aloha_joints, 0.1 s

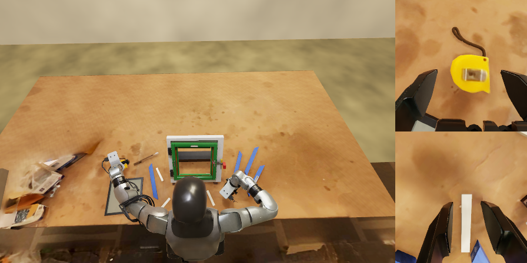R joints -34 -74 37 -13 -8 -18 77, 179 -185 13, -18 20 -96, 72 69 1, 33. L joints -56 68 -11 55 -52 52 -7, 332 447 46, 56 29 -78, 45 -89 0, 81. Camera -81 -14 1034, 55 0 -84, 0 -100 0
[-0.974, 1.180, -0.198, 0.967, -0.913, 0.905, -0.117, 0.99, -0.601, -1.287, 0.640, -0.222, -0.131, -0.321, 1.344, 0.41]

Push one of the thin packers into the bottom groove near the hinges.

[-0.982, 1.188, -0.190, 0.960, -0.919, 0.910, -0.115, 1.00, -0.589, -1.277, 0.645, -0.219, -0.150, -0.304, 1.325, 0.39]
